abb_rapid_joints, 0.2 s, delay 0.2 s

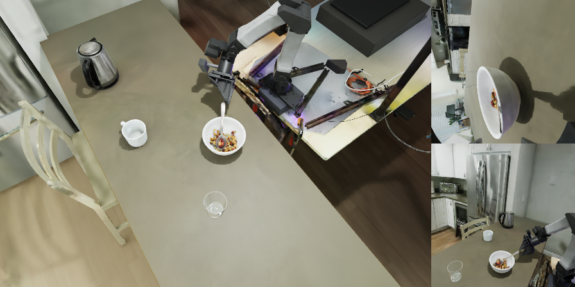R joints -45 86 40 -25 -62 21, 268 -44 103, 73 52 -44, -36 -26 -90, 48. Camera 772 551 1094, -30 -40 -86, -80 60 0
MoveAbsJ [-44.8,85.5,39.9,-25.1,-61.9,21.2], vmax, fine, tool0;
g_MoveTo 47.6;

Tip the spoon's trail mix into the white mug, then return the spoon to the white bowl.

MoveAbsJ [-39.9,87.0,36.8,-8.6,-60.6,32.1], vmax, fine, tool0;
g_MoveTo 47.3;
